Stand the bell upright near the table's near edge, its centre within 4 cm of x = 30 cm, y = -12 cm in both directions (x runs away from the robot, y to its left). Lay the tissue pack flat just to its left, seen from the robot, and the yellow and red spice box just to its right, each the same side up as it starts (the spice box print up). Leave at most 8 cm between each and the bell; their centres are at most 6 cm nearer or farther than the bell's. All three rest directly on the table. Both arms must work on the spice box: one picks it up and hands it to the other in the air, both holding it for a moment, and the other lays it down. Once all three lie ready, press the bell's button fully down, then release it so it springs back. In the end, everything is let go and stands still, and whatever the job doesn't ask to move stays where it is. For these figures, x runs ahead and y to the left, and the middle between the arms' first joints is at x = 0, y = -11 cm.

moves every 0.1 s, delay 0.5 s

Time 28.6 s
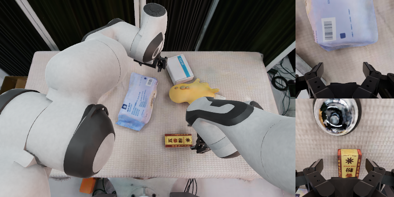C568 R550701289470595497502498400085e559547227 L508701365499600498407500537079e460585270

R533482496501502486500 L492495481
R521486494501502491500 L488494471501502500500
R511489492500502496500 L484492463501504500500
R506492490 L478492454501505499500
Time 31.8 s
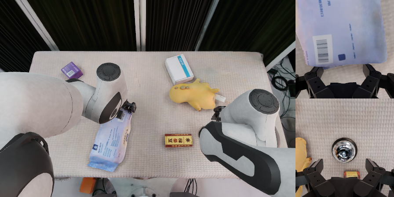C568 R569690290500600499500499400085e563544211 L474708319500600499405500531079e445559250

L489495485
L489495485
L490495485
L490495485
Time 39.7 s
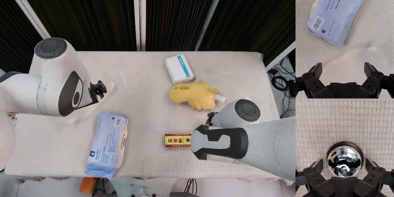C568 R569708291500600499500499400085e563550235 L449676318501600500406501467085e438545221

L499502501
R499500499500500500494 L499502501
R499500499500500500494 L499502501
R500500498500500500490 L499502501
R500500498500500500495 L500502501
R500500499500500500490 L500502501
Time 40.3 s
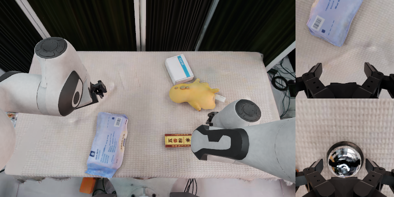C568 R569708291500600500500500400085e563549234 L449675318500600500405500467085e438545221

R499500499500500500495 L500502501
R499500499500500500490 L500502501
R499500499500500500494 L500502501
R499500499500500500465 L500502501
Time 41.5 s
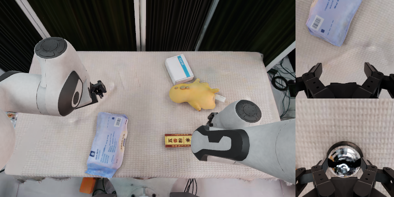C568 R569708290500600500500500400065e563549232 L448675318500600500405500468085e438545221

R448438486
R445457485
R449472486
R454483488
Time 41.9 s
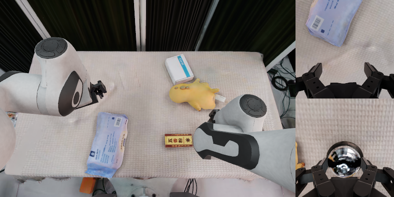C568 R567695291499600499500499400065e562546219 L448676318500600500405500468085e438546222

R469491492498502498490
R468495493498502499490
R465497494498503499490
R458497494498503499490
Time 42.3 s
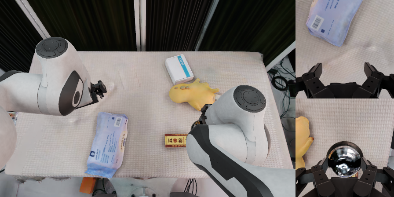C568 R550679289499600501502501400065e562544198 L448676318500600500405500468085e438546222

R464497496498503499490
R463502497498503499490
R461507499498503499490
R457513499498503499490
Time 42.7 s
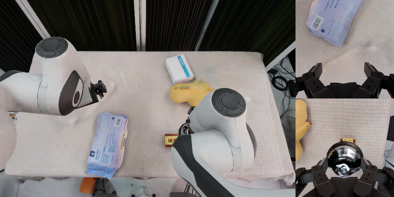C568 R540677286499600501502501400065e561544194 L448676318500600500405500468085e438546222

R465513502498502499490
R464523504498502499490
R463531505498503499490
R459538505497503500490
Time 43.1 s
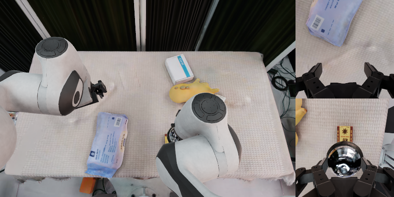C568 R529677283499600501502501400065e560544194 L448676318500600500405500468085e438546222

R466532505497502500490
R466536505497502500490
R465538506497502499490
R463540505
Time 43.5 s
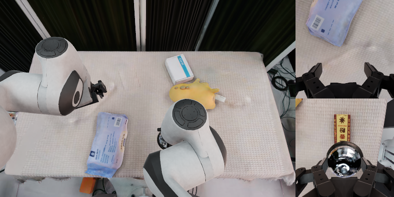C568 R520680281500600502502502400065e558544198 L448676318500600500405500468085e438546222

R466537505
R471538505
R478536506
R483533506
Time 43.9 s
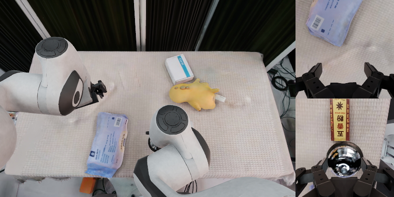C568 R512688280499600501501502400065e553544208 L448676318500600500405500468085e438546222

R485530506
R487526507
R488520508
R490518508
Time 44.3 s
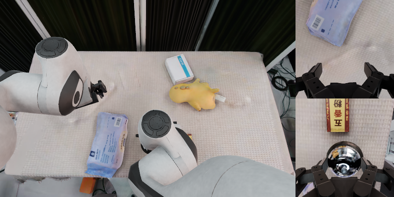C568 R506696280500600501501501400065e549546219 L448676318500600500405500468085e438546222

R491518507
R492519507
R492520506
R491520506
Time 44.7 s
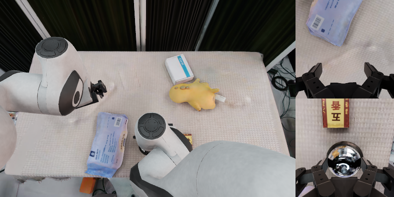C568 R504702279500600500501500400065e547548226 L448676318500600500405500468085e438546222

R491518506
R491515506
R491513506
R492511507
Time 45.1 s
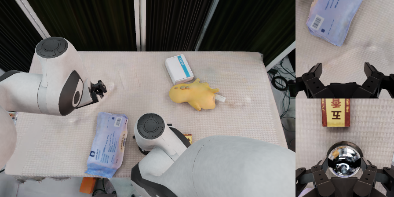C568 R504704280500600500501500400065e546549229 L448676318500600500405500468085e438546222

R492510507
R492510506
R493511506
R493511506
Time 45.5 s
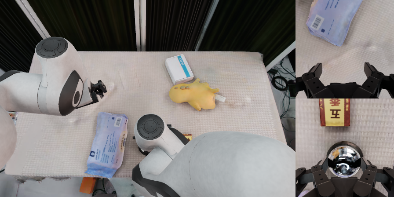C568 R504705280500600500501500400065e545550231 L448676318500600500405500468085e438546222

R493511506
R493511506
R492511506
R493510505
R495509503
R497507501
R498506500
R499505500
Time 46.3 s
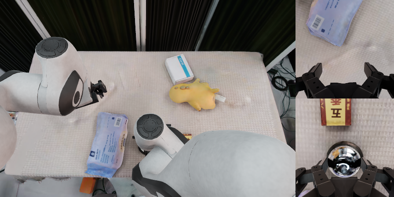C568 R503706281500600500501500400065e545550232 L448676318500600500405500468085e438546222

R499504500
R499503501
R499503501
R499503501
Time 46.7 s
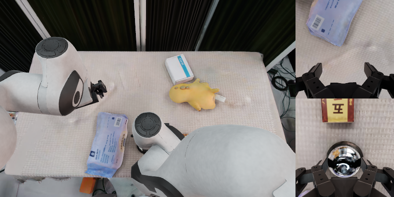C568 R502707281500600500500500400065e544551234 L448676318500600500405500468085e438546222

R499503500
R499503500
R499503500
R499503500
R499503500
R499503500
R499502500
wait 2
R500502500500500500519
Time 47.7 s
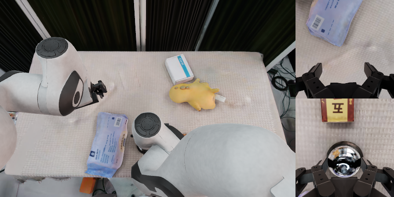C568 R502708281500600500500500400065e544552235 L448676318500600500405500468085e438546222

R500502500500500500519
R500502500500500500519
R500502499500500500513
hold
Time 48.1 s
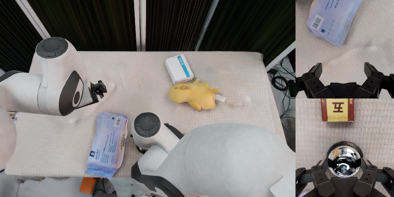C568 R502708281500600500500500400065e544552235 L448676318500600500405500468085e438546222

hold
hold
hold
hold
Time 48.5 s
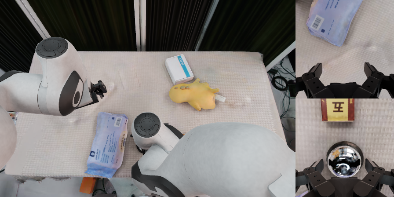C568 R502708281500600500500500400084e544552235 L448676318500600500405500468085e438546222

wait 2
R501477500
R501456500
R502442500
R506433499
R509442497501499499470
R511455494500499499470
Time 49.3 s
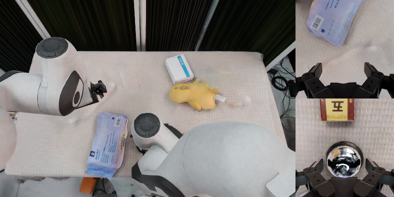C568 R502708281500600500500500400085e544551233 L448676318500600500405500468085e438546222

R511472491499499499460
R511485489499498499461
R510493488498498500460
R509495487498498500461
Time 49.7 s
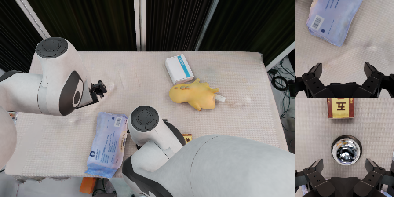C568 R499695283499600500499500400083e547548225 L448676318500600500405500468085e438546222

R508499488498499500473
R508502489498499500487
R507504490
R507506491
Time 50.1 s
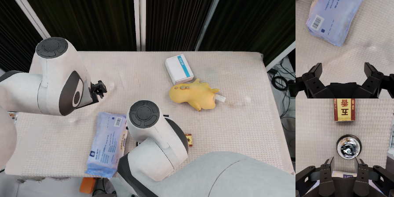C568 R500689284500600501499501400027e549545217 L448676318500600500405500468085e438546222

R505508492
R505511493
R504511494
R504509495
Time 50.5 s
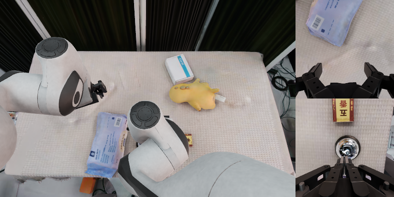C568 R500689283500600500499500400001e549545217 L448676318500600500405500468085e438546222

R504506496
R504504496
R504503497
R504503497
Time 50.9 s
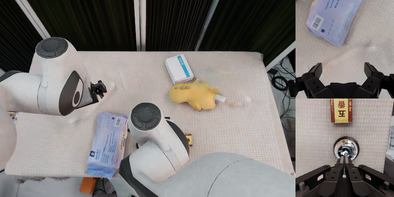C568 R501691282500600500499500400001e549545217 L448676318500600500405500468085e438546222

R504503497
R504503497
R504503497
R504502497
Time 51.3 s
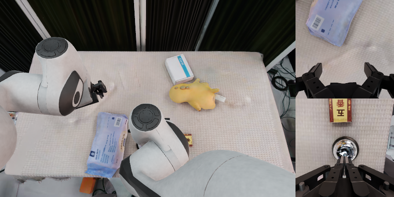C568 R501692282500600500499500400001e549546218 L448676318500600500405500468085e438546222

R504502497
R502501498
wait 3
R501504499
R501508499
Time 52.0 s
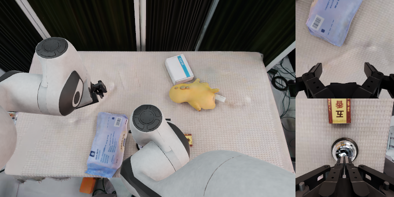C568 R502693281500600499499499400001e549546219 L448676318500600500405500468085e438546222

R501511499
R501512500
R501512500
R500511501
R500510501
R500509501
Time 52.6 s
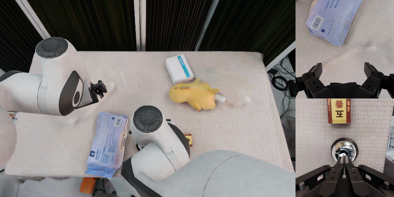C568 R502694281499600499499499400001e548546220 L448676318500600500405500468085e438546222

R500509501
R500510501
R500508501
R500508501
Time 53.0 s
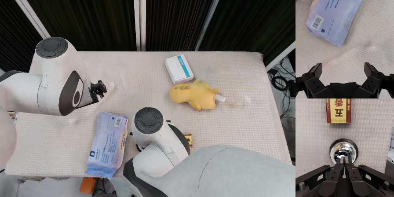C568 R502697281499600499501499400001e548547223 L448676318500600500405500468085e438546222

R500508501
R500508501
R500508501
R500508501
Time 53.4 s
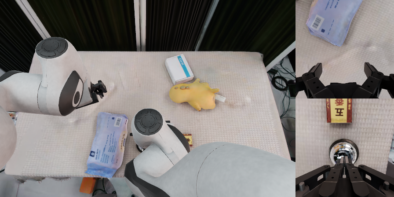C568 R502698281499600500502500400001e547547224 L448676318500600500405500468085e438546222

R500508501
R500508501
R500508501
R500508501
R500508501
R500508501
R500508501
R500486501
R500464501
R500448501500502499526
R501435500500501499526
R502428499501500499540
R503428496501500499540
R502430493501500500540
R500432492500500500540
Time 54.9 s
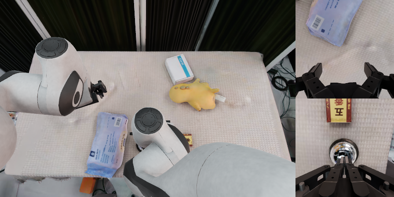C568 R501695281499600498500498400002e548546220 L448676318500600500405500468085e438546222

R499450491500500501533
R499467491499500501521
R499482490498500502509
R499490490497501502500
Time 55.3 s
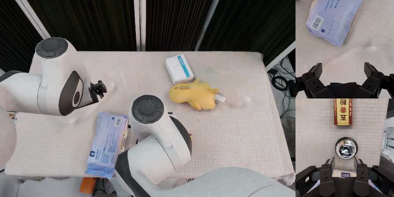C568 R502677283501600500500500400052e552544205 L448676318500600500405500468085e438546222

R499492490497501502500
R499492491
R498492490
R498492490
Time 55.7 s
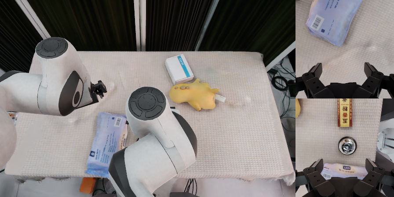C568 R502667283501600502500502400084e555544196 L448676318500600500405500468085e438546222

R498492490
R498492490
R498492490
R499491492
R499491495
R500493498
R500495499
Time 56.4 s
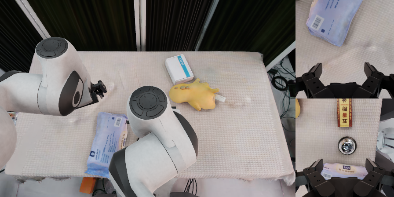C568 R502667283501600501500501400085e556544195 L448676318500600500405500468085e438546222

R501497499
R501497499
R501497499
R501497499
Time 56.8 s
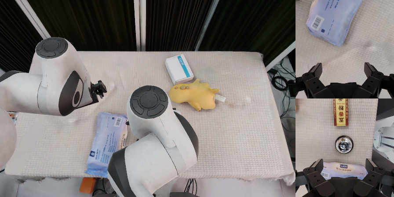C568 R502666281500600499500499400085e556544194 L448676318500600500405500468085e438546222

R501497499
R501497499
R501497499
R500498500
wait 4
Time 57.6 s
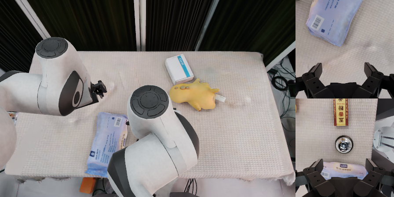C568 R502665281500600499500499400085e557544193 L448676318500600500405500468085e438546222

hold
hold
hold
hold
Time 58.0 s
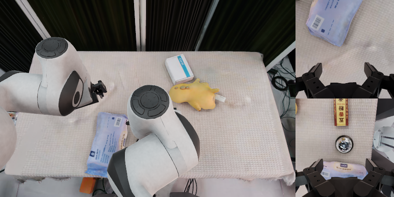C568 R502665281500600499500499400085e557544193 L448676318500600500405500468085e438546222

hold
hold
hold
hold
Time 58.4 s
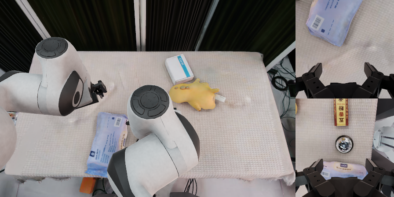C568 R502665281500600499500499400085e557544193 L448676318500600500405500468085e438546222

hold
hold
hold
hold
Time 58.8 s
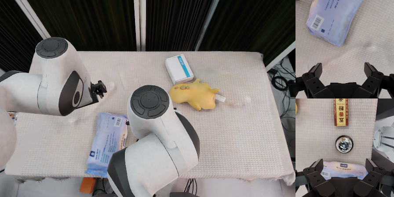C568 R502665281500600499500499400085e557544193 L448676318500600500405500468085e438546222

done
